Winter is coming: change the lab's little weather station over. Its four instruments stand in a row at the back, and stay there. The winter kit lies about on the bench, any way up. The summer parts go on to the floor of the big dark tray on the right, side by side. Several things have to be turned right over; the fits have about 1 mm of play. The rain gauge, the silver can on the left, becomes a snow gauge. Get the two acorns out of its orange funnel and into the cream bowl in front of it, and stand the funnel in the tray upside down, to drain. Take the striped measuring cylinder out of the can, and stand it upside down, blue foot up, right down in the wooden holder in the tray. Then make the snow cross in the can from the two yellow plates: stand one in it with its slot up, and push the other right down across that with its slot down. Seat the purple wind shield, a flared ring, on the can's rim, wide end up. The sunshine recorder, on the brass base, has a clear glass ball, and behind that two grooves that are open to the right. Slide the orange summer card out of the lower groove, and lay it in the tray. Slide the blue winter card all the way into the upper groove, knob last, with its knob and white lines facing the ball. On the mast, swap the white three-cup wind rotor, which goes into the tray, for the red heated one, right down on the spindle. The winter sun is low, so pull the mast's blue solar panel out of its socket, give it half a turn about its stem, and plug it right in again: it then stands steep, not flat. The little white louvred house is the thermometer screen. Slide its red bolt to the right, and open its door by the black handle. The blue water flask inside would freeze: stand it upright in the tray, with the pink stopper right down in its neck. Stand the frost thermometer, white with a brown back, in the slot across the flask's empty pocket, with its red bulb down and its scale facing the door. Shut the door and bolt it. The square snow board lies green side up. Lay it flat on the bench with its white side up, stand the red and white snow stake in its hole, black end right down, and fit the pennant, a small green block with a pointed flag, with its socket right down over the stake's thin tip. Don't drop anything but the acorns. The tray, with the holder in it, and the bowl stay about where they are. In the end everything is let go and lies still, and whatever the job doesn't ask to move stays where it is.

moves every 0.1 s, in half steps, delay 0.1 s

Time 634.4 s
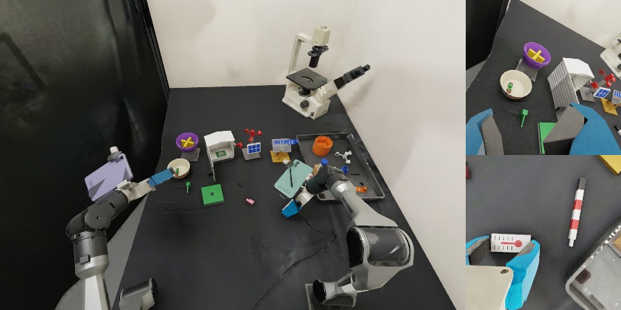C549 R560714355481596518571501570072 L438648359517546587588452508125

R499510503
R499506503
hold
hold
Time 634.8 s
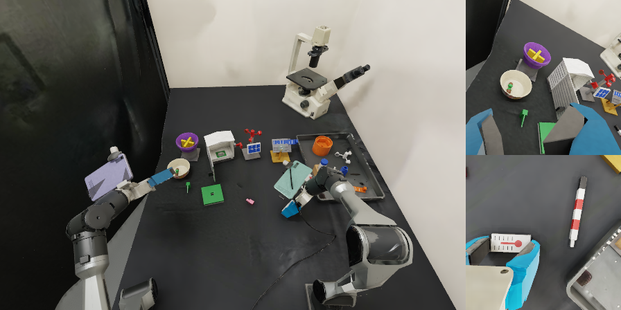C549 R560715356481596518571501571072 L438648359517546587588452508125

hold
R500502500500502500525
R500502500500502500525
R502490499500502500516
R504478495
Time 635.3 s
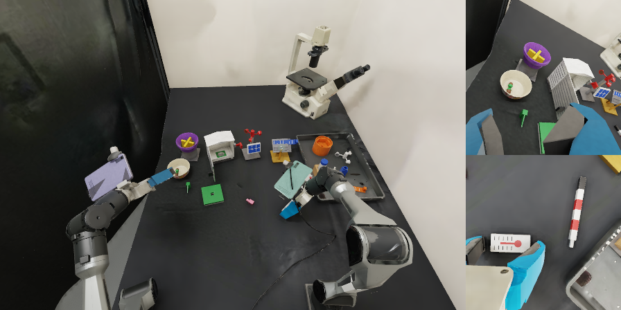C549 R560716356480596519571501570095 L438648359517546587588452508125

R507462492
R510446490
R514440492
R513442490
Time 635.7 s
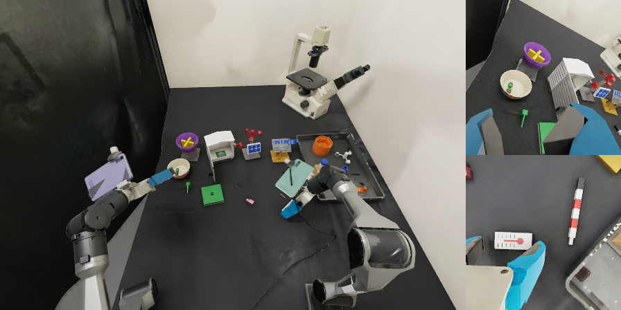C549 R561711355480596518571502570096 L438648359517546587588452508125

R510458494
R507472496
R505484497
R505486497
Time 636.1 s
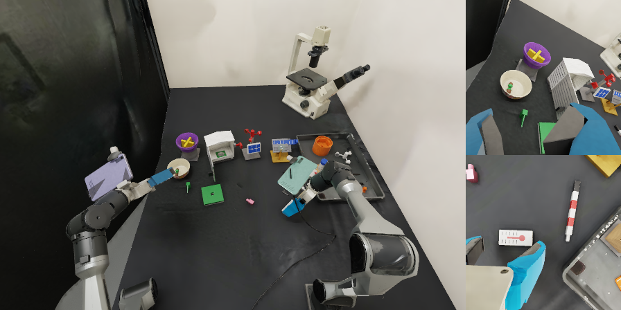C549 R561707354480596518571502570096 L438648359517546587588452508125

R506486499
R506486499
R506486499
R506486499
R504486500
R504486500
R504490500
R503492501
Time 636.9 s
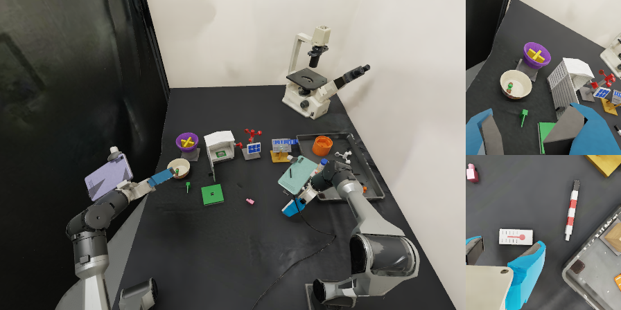C549 R562706354480596518571502570096 L438648359517546587588452508125

R503492501
R503492501
R503492501
R503492501
R503492501
R502494499
hold
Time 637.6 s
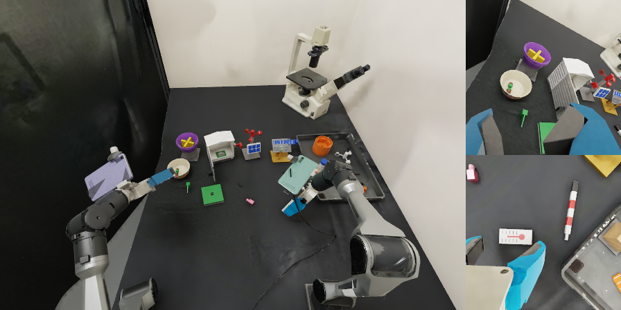C549 R562705354480596519571501570096 L438648359517546587588452508125

hold
hold
R503486496501494497500
R502472492502488495500
R500470488502476487500
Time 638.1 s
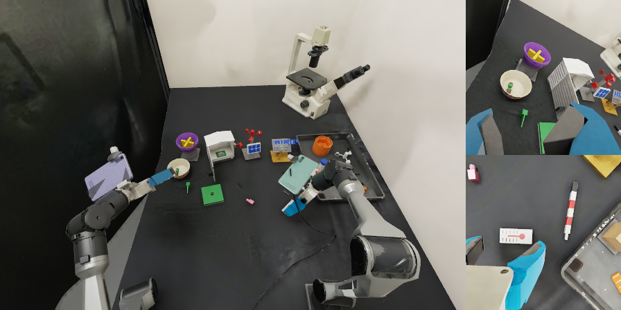C549 R562704354481596519571501571096 L438648359517546587588452508125

R496476489502466483500
R491488489500458479500
R490496490500454479500
R491500491501452477500
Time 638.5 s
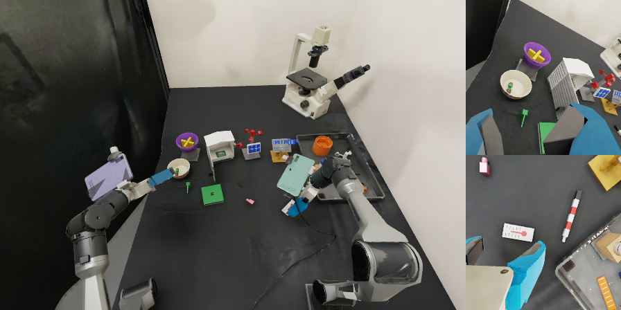C549 R563700352486598517558494581096 L438648359517546587588452508125

R492502493501452477500
R491502496501452477500
R493502499501452477500
R493502499501450477500
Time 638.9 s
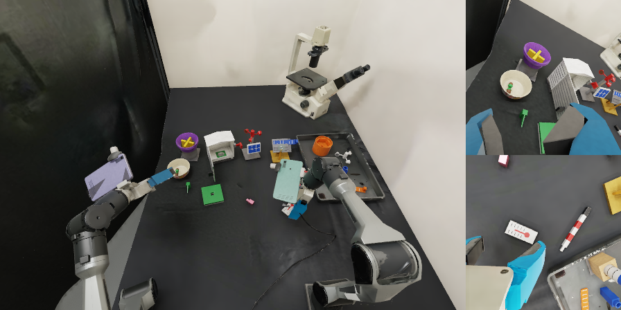C549 R561700351494599515535488593096 L438648359517546587588452508125

R491502500498450476500
R491504500498450476500
R492506498498452476500
R492510498498452476492
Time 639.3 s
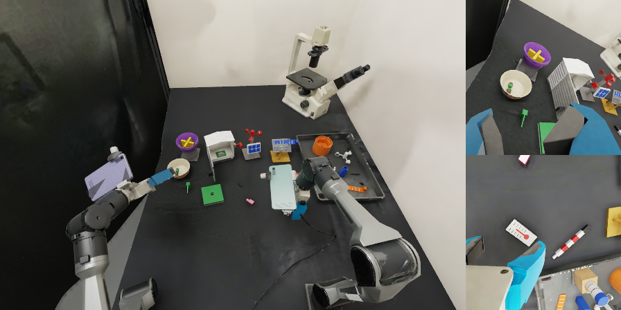C549 R561699351501599515511485598096 L438648359517546587588452508125

R494510497497452474492
R494512494497452474485
R496514493494452473485
R496516493494450473485
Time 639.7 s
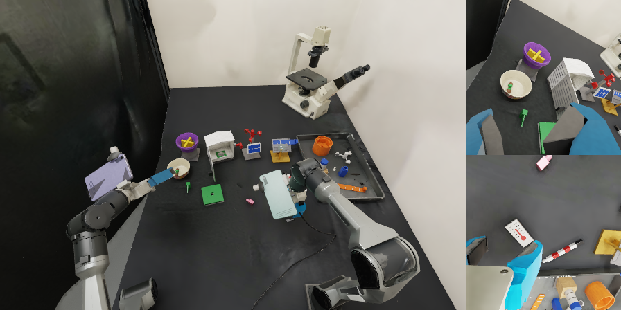C549 R559699351509598518485483597083 L438648359517546587588452508125

R494514494494450473485
R494516494494450473486
R494516494496452472492
R496518497496454472500
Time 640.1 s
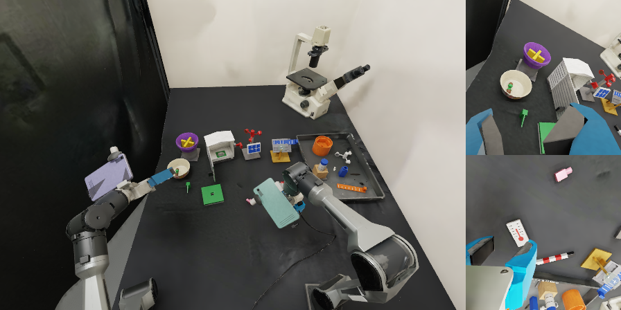C549 R558699351516596522458487590060 L438648359517546587588452508125

R496520500494456473500
R497524504495464478500
R500528504494470481500
R500528504497478486500
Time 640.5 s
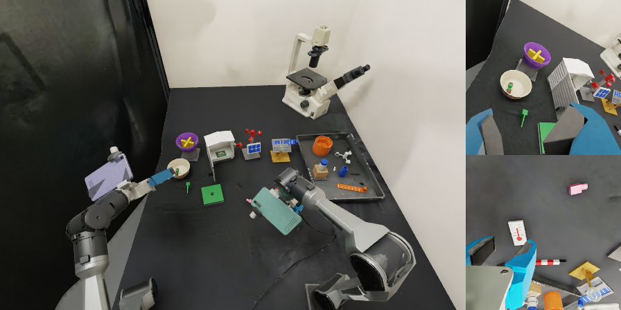C549 R558700351524594525437495578058 L438648359517546587588452508125

R499528507497482490500
R499528507498488492500
R499528507496490493500
R498524505497492495500
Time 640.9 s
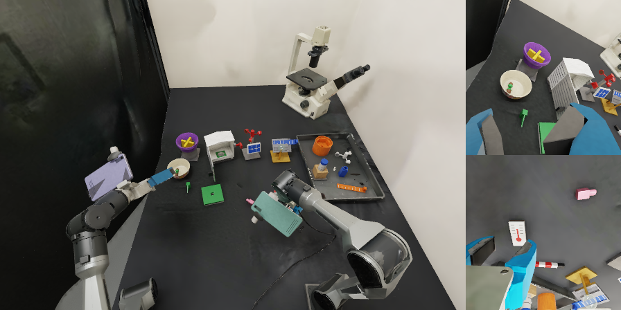C549 R559703352527593526432499574058 L438648359517546587588452508125

R497518502498492497500
R498516501498494497500
R497514499496494497500
R497512499496494497500
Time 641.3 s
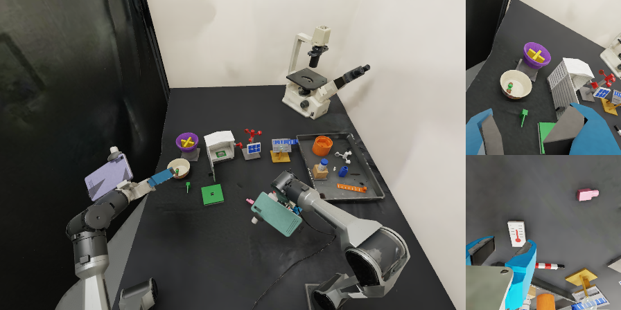C549 R559704353527593526432500573058 L438648359517546587588452508125

R496512500498494497500
R496512500
R496514500
R497514499
R497514499
R497512499
R496512500
R496512500
R497514499
R500528504
R503542510
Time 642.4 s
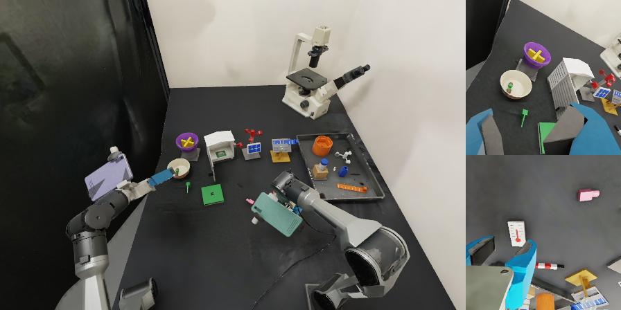C549 R559704353527593526431500573058 L438648359517546587588452508125

R503542510
R508540510
R508536510
R508534507
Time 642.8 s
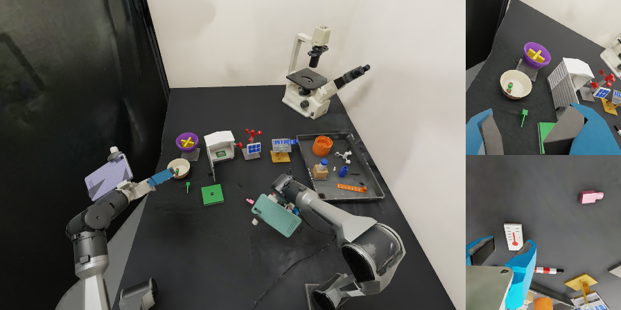C549 R560708354527593526430500572058 L438648359517546587588452508125

R506528506
R505528504
R505528504
R505526502
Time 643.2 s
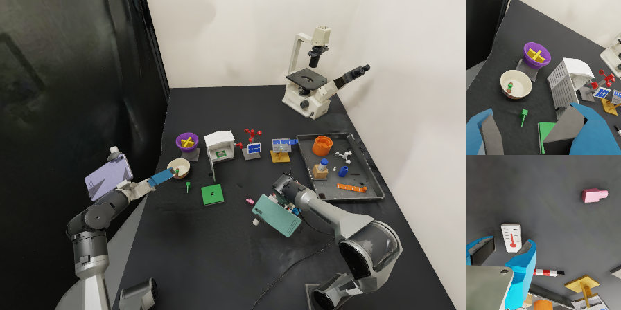C549 R560711355527593526430500572058 L438648359517546587588452508125

R504526500
R503526498497500499500
R502522499
R502518499
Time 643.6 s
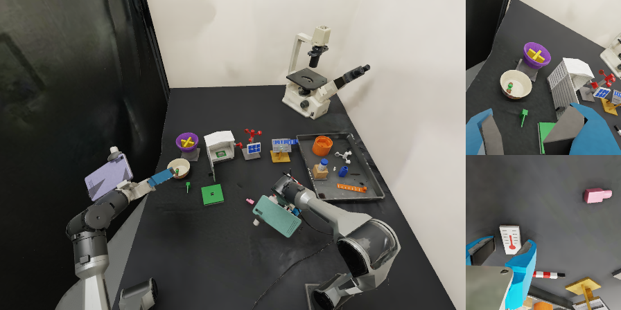C549 R561713356527593526431500572058 L438648359517546587588452508125

R501516497
R501514497
R501514497
R501514497
R501514497
R501514497
R501512497
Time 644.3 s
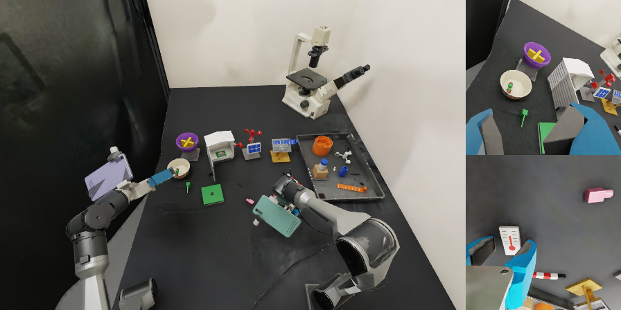C549 R561714356527593525431501572058 L438648359517546587588452508125

R499508498
R500506500
R500506500
R499506498
R499506498
R499506498
R499506498
R499506498
R499506498
R499506498
R499504498
R499504498500498500492
R499504498500498500492
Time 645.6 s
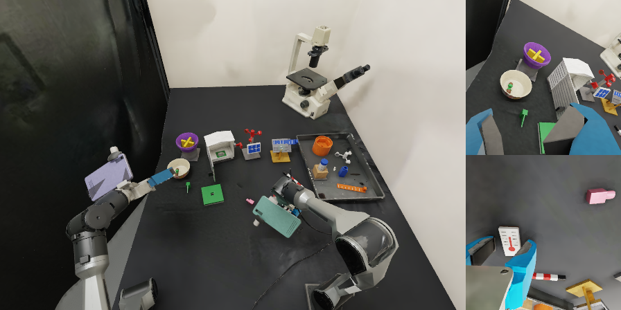C549 R561714356528593526430501572056 L438648359517546587588452508125

R499504498500500500485
R495502498501500502485
R493502499499500503485
R489502501500500504485
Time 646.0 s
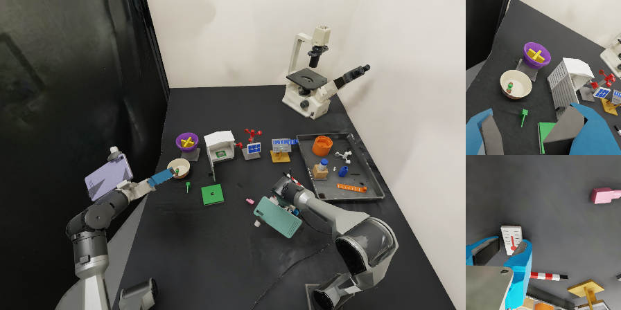C549 R563714355529592525430503572037 L438648359517546587588452508125

R489502501500500504485
R489502501500500504485
R489502501500500504492
R488500500500500504492
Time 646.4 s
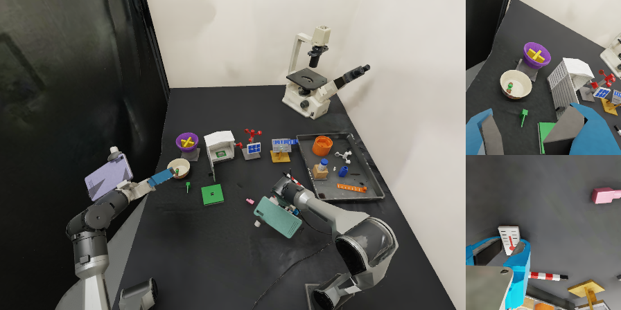C549 R563714355529592525430503572032 L438648359517546587588452508125

R489502501500500504492
R489502501
R489502501
R489502501
R489500501
R489500501
R489500501
R489500501
R490500503
R490500503
R489500501
R489500501
R490500503
R490500503
R489492501
R490484503
R490476503
R492468502
